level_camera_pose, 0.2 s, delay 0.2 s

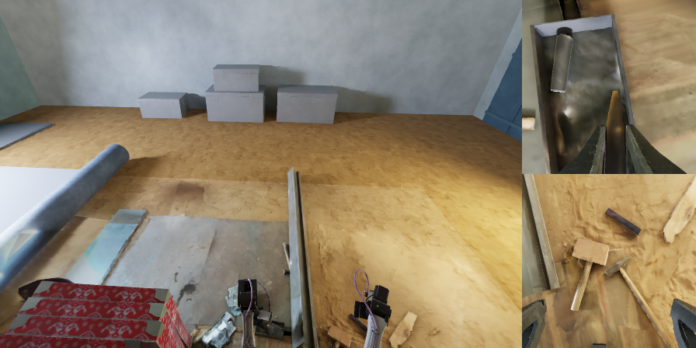R 504 1195 667, 14 89 43, 95 0 -30, 90. L 13 1541 794, 49 84 -24, -33 -7 -94, 14. Camera 1625, 0 53 85, 100 0 0
R626799417514589543595500470090 L503885449549584476467493406014

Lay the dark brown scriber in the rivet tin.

L504886450549585479463498407007
